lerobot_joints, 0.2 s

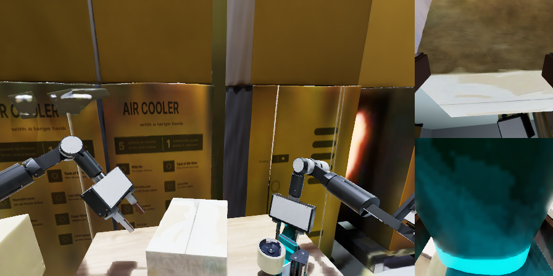R joints -6 85 34 -23 69 106 58, 721 -274 87, -20 17 -96, -66 -75 1, 54. L joints -1 68 -23 -60 75 -89 54, 658 233 231, 1 -57 -82, 100 -7 6, 74. Torso joints 492. Base. Camera 111 0 623, 97 1 -23, 1 -100 0
{"right_j1.pos": -5.9, "right_j2.pos": 85.0, "right_j3.pos": 34.2, "right_j4.pos": -23.0, "right_j5.pos": 69.4, "right_j6.pos": 105.5, "right_j7.pos": 58.2, "right_grip.pos": 73, "left_j1.pos": -1.2, "left_j2.pos": 68.2, "left_j3.pos": -23.3, "left_j4.pos": -60.2, "left_j5.pos": 74.7, "left_j6.pos": -88.6, "left_j7.pos": 53.9, "left_grip.pos": 100, "t1.pos": 491.7, "forward.pos": 0.0, "left.pos": 0.0, "turn_left.pos": 0.0}

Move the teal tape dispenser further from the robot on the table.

{"right_j1.pos": -6.1, "right_j2.pos": 84.7, "right_j3.pos": 34.8, "right_j4.pos": -22.3, "right_j5.pos": 69.4, "right_j6.pos": 103.8, "right_j7.pos": 64.1, "right_grip.pos": 16, "left_j1.pos": -1.2, "left_j2.pos": 68.2, "left_j3.pos": -23.3, "left_j4.pos": -60.2, "left_j5.pos": 74.7, "left_j6.pos": -88.6, "left_j7.pos": 53.9, "left_grip.pos": 100, "t1.pos": 491.7, "forward.pos": 0.0, "left.pos": 0.0, "turn_left.pos": 0.0}
